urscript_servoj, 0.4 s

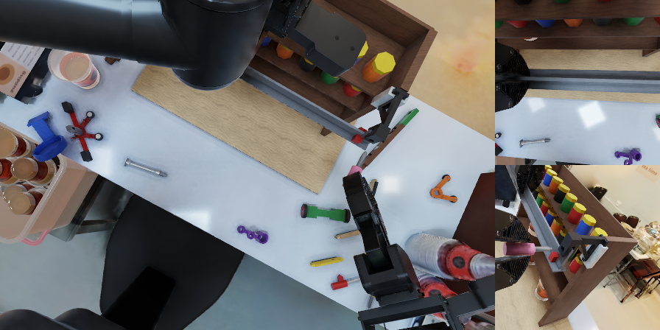R joints 4 -45 -31 -138 -149 42 -65, 412 -224 372, 73 47 -50, -1 -72 -70, 16. L joints -119 9 -105 -80 33 65 -82, 499 24 341, -3 3 -100, -100 2 3, 4. Camera 303 -47 840, 12 -4 -99, 47 -88 9
servoj([0.0747, -0.7889, -0.5461, -2.4063, -2.5996, 0.7277, -1.1427]) # right
rq_move(217) # right
servoj([-2.0717, 0.1639, -1.8299, -1.4047, 0.5725, 1.1407, -1.4281]) # left
rq_move(245) # left

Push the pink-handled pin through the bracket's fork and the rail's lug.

servoj([0.0383, -0.8097, -0.5028, -2.3737, -2.5819, 0.7173, -1.1255]) # right
rq_move(255) # right
rq_move(255) # left
